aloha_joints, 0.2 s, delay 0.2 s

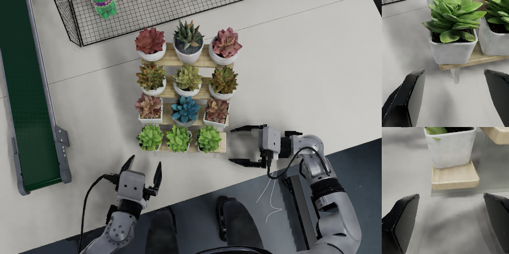R joints -23 -41 19 23 33 -12 71, 269 -94 36, 21 95 -24, 97 -23 -3, 65. L joints 7 67 -26 -43 -52 8 28, 253 118 66, 86 -35 -38, -38 -92 -2, 58. Camera 144 29 825, 23 -3 -97, -14 -99 0
[0.129, 1.169, -0.454, -0.748, -0.904, 0.133, 0.481, 0.71, -0.402, -0.708, 0.338, 0.401, 0.584, -0.209, 1.231, 0.80]

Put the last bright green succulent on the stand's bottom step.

[0.181, 1.200, -0.420, -0.798, -0.914, 0.100, 0.495, 0.72, -0.226, -0.907, 0.222, 0.076, 0.692, -0.057, 1.100, 0.81]
